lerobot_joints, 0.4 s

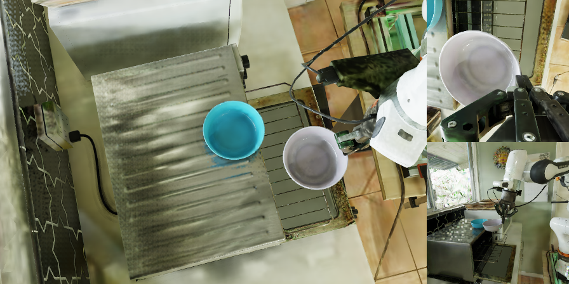R joints 52 -31 -9 -127 -14 110 -53, 372 263 334, 24 4 -97, -96 -14 -24, 3. Camera 636 445 1153, -3 -26 -96, -99 12 0
{"j1.pos": 51.7, "j2.pos": -30.6, "j3.pos": -9.5, "j4.pos": -127.4, "j5.pos": -13.8, "j6.pos": 110.1, "j7.pos": -52.6, "grip.pos": 4}

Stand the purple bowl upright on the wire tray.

{"j1.pos": 50.7, "j2.pos": -24.0, "j3.pos": -9.3, "j4.pos": -138.6, "j5.pos": -16.0, "j6.pos": 127.1, "j7.pos": -47.3, "grip.pos": 0}
